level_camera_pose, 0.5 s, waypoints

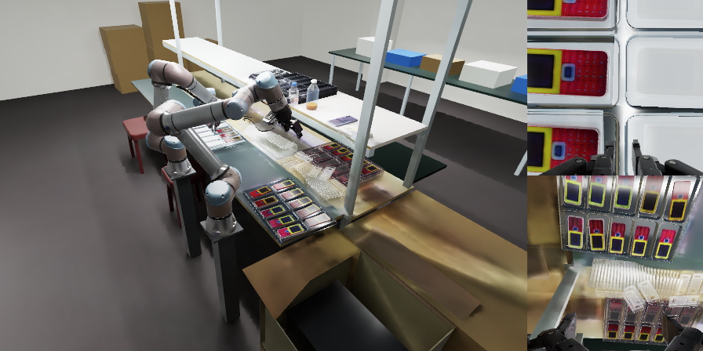R 140 607 1266, 44 87 23, -54 5 84, 88. L -384 999 2142, 0 100 0, -87 0 -50, 20. Camera 1048, 0 55 83, 100 0 0
R535652567544587523446505584088 L404750786500600500413500450020

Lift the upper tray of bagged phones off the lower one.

L404754786500600500413500450020
